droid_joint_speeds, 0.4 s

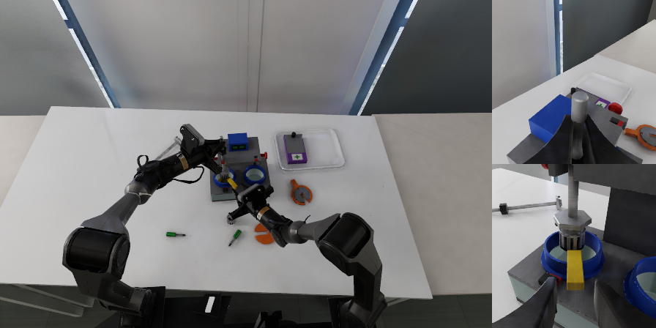R joints 50 113 -43 10 -48 -4, 351 39 99, 74 60 -31, 63 -77 1, 29. L joints -9 93 -55 71 -43 -61, 416 96 264, 66 -72 -22, -74 -67 0, 10. Camera -107 9 960, 55 1 -84, 4 -100 1

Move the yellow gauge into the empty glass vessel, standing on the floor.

[0.00, 0.00, 0.00, 0.00, 0.00, 0.00, 0.70, 0.00, -0.04, -0.07, 0.11, 0.03, -0.15, 0.94]
